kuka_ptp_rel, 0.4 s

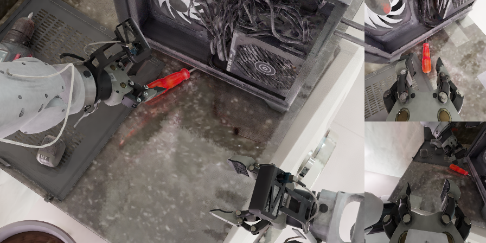R joints -60 -44 52 -118 -32 -33 31, 347 13 126, 15 95 -27, 99 -15 0, 81. L joints 142 69 -95 -90 -24 -20 32, 544 173 64, 52 -62 -58, -77 -64 0, 53. Camera 184 48 861, 33 6 -94, 18 -98 0

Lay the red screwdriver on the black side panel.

R: PTP_REL {A1 -0.52, A2 1.41, A3 0.81, A4 -0.21, A5 0.68, A6 -0.76, A7 -0.59}
R: GRIP(82.2)
L: PTP_REL {A1 1.19, A2 0.61, A3 -0.63, A4 0.64, A5 -0.49, A6 0.56, A7 0.02}
L: GRIP(51.7)
